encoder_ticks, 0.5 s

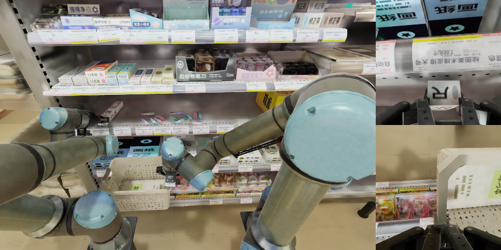R joints 142 -90 139 -159 -105 52, 222 80 656, 40 11 -91, 1 99 12, 4. L joints 91 -114 147 -181 -96 4, 433 414 846, 84 -9 -54, 10 99 0, 37. Camera -329 15 1316, 83 -3 -56, -4 -100 -1
3661,1019,3624,242,853,2634,4,3081,754,3719,-9,956,2093,37

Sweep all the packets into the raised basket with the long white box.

3626,979,3612,284,866,2599,0,3076,749,3720,8,883,2141,0
